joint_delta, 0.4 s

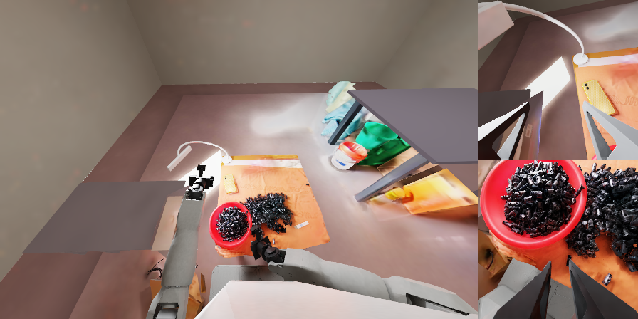R joints -11 -42 77 109 -64 -23 -44, 281 -22 85, 42 28 -86, 46 -89 -7, 29. L joints -5 8 0 -98 -1 39 -1, 607 289 224, 81 9 -58, 1 -99 -15, 89. Torso joints -345. Base. Camera 160 60 938, 64 1 -77, 0 -100 0

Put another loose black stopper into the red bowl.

R567500447497508549458499 L500500500500500500500499 B500500500
